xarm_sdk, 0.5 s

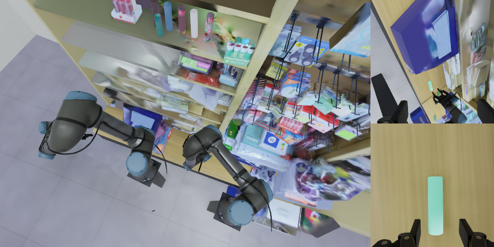R 360 117 76, -1 17 -98, 100 2 -1, 54. L 100 740 586, 48 -42 -77, 81 -12 57, 88. Camera -68 -25 1875, 34 15 -93, 41 -91 0
right.set_servo_cartesian([359.9, 116.8, 75.5, -179.7, -10.0, 91.1])
right.set_gripper_position(521)
left.set_servo_cartesian([100.2, 740.3, 586.1, 143.5, 16.4, 69.7])
left.set_gripper_position(849)

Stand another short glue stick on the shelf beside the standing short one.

right.set_servo_cartesian([356.7, 128.7, 57.0, -179.6, -9.9, 91.1])
right.set_gripper_position(524)
left.set_servo_cartesian([100.4, 740.4, 586.1, 143.5, 16.3, 69.7])
left.set_gripper_position(850)
